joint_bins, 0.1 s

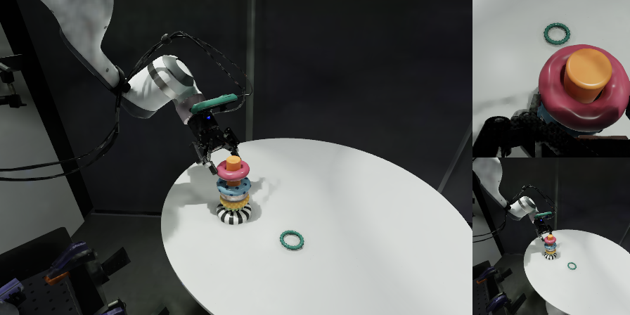R joints 16 22 -7 -117 -49 122 -49, 573 -45 152, 2 -67 -74, -100 -4 1, 86. Camera 193 -485 512, 60 64 -49, 72 -69 -2

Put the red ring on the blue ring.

128 130 128 128 127 129 129 220
